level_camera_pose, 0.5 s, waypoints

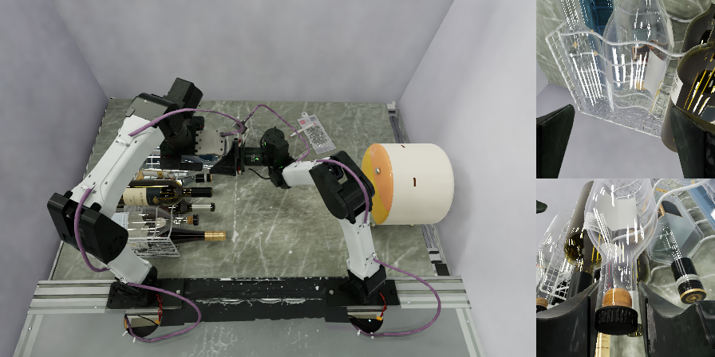R -131 785 518, -100 -1 0, -1 70 72, 30. L -225 687 508, 0 94 35, 0 35 -94, 87. Camera 931, 3 85 52, 100 -4 0
R467696379400499500499570572030 L444672377500594535500535406087

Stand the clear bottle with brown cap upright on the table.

R477692381400501505504570571000 L447677379504597522503522403087
